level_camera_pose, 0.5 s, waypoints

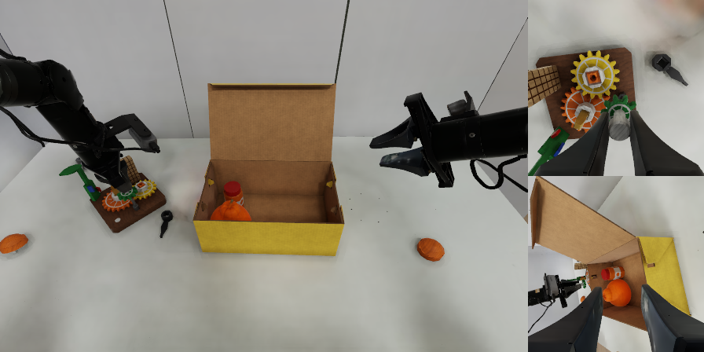R 195 294 372, -67 55 50, 54 82 -19, 35. L -293 395 408, 12 99 9, 63 0 -78, 18. Camera 491, -1 68 73, 100 2 0
R549573343433555550554582481035 L427599352512599509563500422018

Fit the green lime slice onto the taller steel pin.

R549574343433555550554582481034 L427600351511599508562499421000
